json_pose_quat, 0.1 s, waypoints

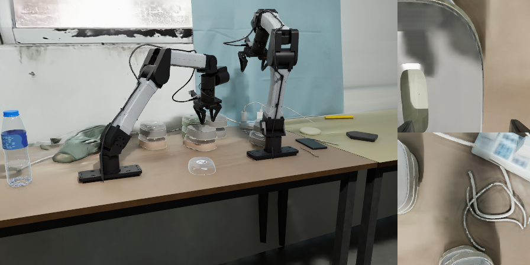R 272 -361 318, 49 -3 -87, -3 -100 2, 98. L 206 -118 116, 19 -7 -98, 21 -97 11, 52. Camera -1132 434 429, 90 -35 -25, -36 -93 0
{"right": {"position": [0.272, -0.361, 0.318], "rotation": [0.012, 0.967, -0.011, 0.255], "gripper": 0.098}, "left": {"position": [0.206, -0.118, 0.116], "rotation": [0.044, 0.989, 0.108, 0.094], "gripper": 0.052}}

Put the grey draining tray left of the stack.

{"left": {"position": [0.205, -0.117, 0.075], "rotation": [0.004, 0.992, 0.101, 0.082], "gripper": 0.051}}
